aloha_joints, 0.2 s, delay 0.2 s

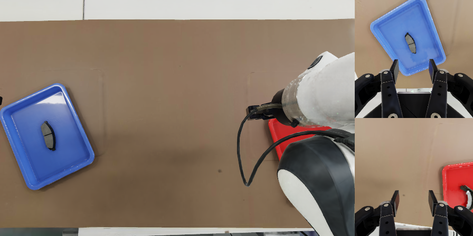R joints 11 -5 8 -104 4 102 13, 509 -211 307, 1 7 -100, 10 -99 -6, 51. L joints -3 2 5 -91 0 89 6, 551 470 315, -11 1 -99, -2 -100 -1, 52. Camera 441 -4 865, 11 1 -99, -1 -100 -1
[-0.060, 0.038, 0.082, -1.588, 0.002, 1.559, 0.105, 0.60, 0.184, -0.086, 0.143, -1.815, 0.065, 1.773, 0.230, 0.58]

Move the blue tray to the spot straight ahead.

[-0.060, 0.038, 0.082, -1.588, 0.002, 1.559, 0.105, 0.60, 0.285, -0.071, 0.255, -1.956, 0.143, 2.070, 0.329, 0.59]
